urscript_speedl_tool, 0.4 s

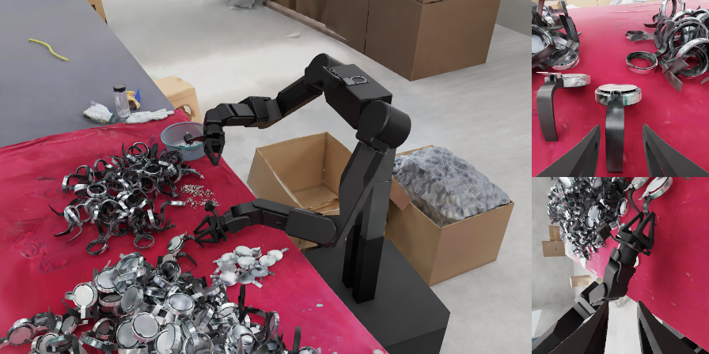R -176 1022 1594, 12 48 -87, -23 87 45, 26. L -229 1186 1385, -91 37 -19, -20 2 98, 41. Camera 1233, 0 56 83, 100 0 0

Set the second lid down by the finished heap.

speedl(in_tool([0.000, 0.000, 0.000, 0.00, 0.00, 0.00]), a=5) # right
rq_move(183) # right
speedl(in_tool([0.096, -0.010, -0.153, 0.02, -0.01, 0.00]), a=5) # left
rq_move(148) # left
